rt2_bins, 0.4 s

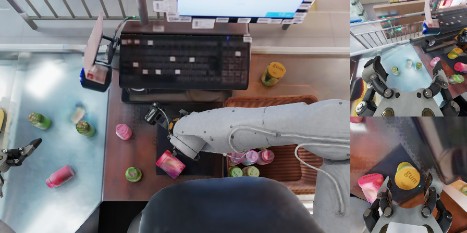R 396 16 85, 32 14 -94, 77 -62 17, 87. L 360 445 278, 89 -37 -25, -39 -92 0, 121. Camera 184 34 964, 27 -1 -96, -4 -100 0

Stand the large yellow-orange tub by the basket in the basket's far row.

0 128 128 128 128 128 129 155 128 128 128 128 128 128 0
